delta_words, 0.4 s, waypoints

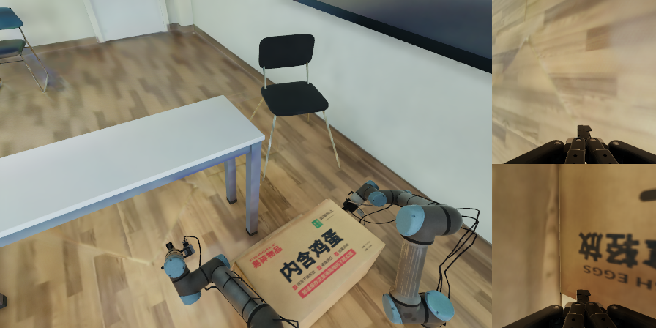R 502 1353 933, -69 63 -35, -51 -77 -38, 0. L -343 1209 656, -26 77 59, 43 64 -64, 0. Camera 1442, 0 69 72, 100 0 0

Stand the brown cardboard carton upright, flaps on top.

R right 0 L right 123 down 131 near 57 tipnear 7 cw 5 tipright 30
